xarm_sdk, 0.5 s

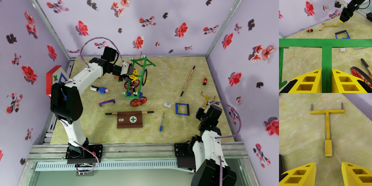R 213 -414 53, 65 -36 -67, -48 -87 0, 36. L 364 9 229, -8 -92 -38, -93 21 -30, 12. Camera -106 -5 847, 50 -1 -86, -1 -100 0
right.set_servo_cartesian([212.7, -413.7, 53.1, -179.7, -48.2, -29.2])
right.set_gripper_position(322)
left.set_servo_cartesian([364.1, 9.4, 228.6, -141.6, -61.1, -137.3])
left.set_gripper_position(109)

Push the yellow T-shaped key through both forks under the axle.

right.set_servo_cartesian([233.1, -426.2, 28.0, -179.8, -47.6, -29.0])
left.set_servo_cartesian([364.0, 9.4, 228.5, -141.7, -61.1, -137.3])
left.set_gripper_position(0)
